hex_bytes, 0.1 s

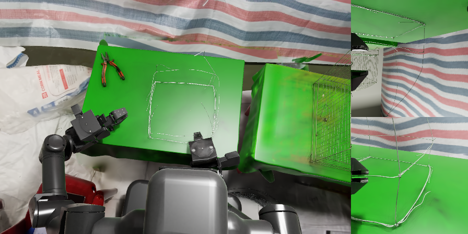R 81 1161 299, -14 50 86, 14 87 -48, 3. L -213 1124 384, 85 1 53, 1 -100 1, 29. Camera 1246, -1 95 31, 100 1 0

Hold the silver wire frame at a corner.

80280580580480C7F2FFF800800800800800800B69
